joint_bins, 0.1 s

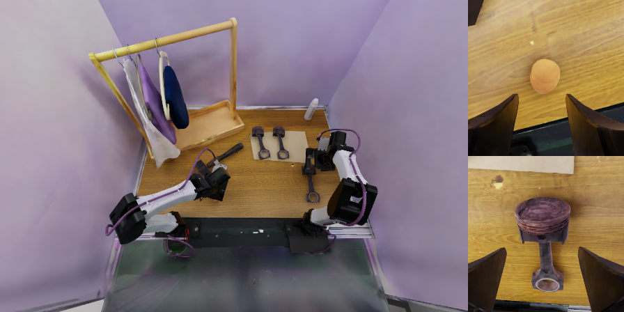R joints -18 83 58 -45 -10 -14, 277 -369 91, 35 8 -93, -3 -100 -9, 85. L joints -54 70 43 -42 -13 -33, 155 128 72, 38 -14 -91, -32 -95 1, 56. Camera -143 40 976, 49 0 -87, -1 -100 0

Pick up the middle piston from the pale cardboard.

135 133 136 128 131 137 254 139 120 123 135 134 144 120
